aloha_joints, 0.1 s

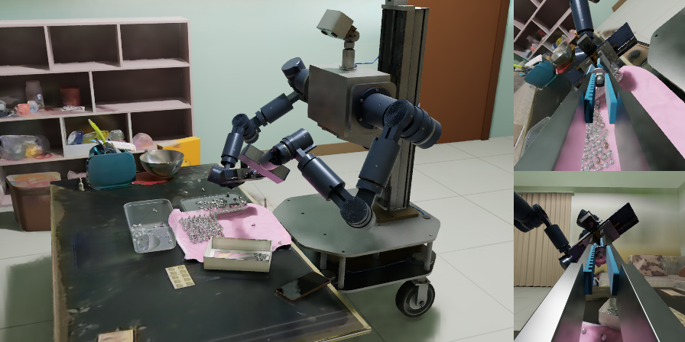R joints 147 -81 -26 48 -131 -79 26, 361 5 206, 4 88 47, 100 -4 0, 12. L joints -122 -75 144 -114 -64 61 64, 364 31 213, -3 -88 -47, -77 32 -55, 10. Camera 958 1674 848, -33 -88 -34, -94 35 0
[-2.126, -1.311, 2.510, -1.996, -1.114, 1.062, 1.114, 0.11, 2.574, -1.416, -0.461, 0.843, -2.285, -1.384, 0.459, 0.13]

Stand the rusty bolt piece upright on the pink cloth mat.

[-2.133, -1.300, 2.522, -1.989, -1.127, 1.038, 1.468, 0.00, 2.576, -1.416, -0.459, 0.851, -2.282, -1.383, 0.467, 0.00]
